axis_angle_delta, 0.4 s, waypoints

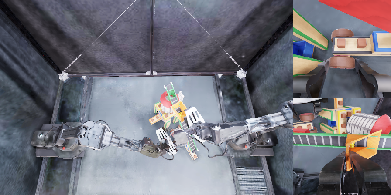R 42 -143 279, 48 28 -83, 71 43 56, 3. L 30 -118 28, 53 -44 -72, -81 -51 -29, 51. Camera -188 18 1056, 40 2 -92, 0 -100 -2

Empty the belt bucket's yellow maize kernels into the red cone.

right position: 3.1 2.0 3.8; rotation: 0.75 -0.33 -0.58 0.8; gripper: 0.0
left position: 0.0 0.0 0.0; gripper: 1.1
